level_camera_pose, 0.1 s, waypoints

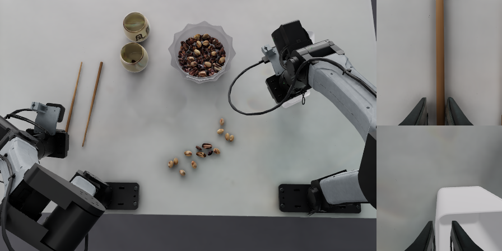R 209 812 282, 2 99 10, 91 -6 42, 17. L -383 857 175, 5 92 38, 99 0 -12, 18. Camera 872, -4 97 23, 100 4 0
R552703321502599510591494542017 L404714294505592538599500488018

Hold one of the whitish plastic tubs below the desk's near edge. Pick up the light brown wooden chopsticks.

R552703321501599511591494541012 L404714294505592538599499489013
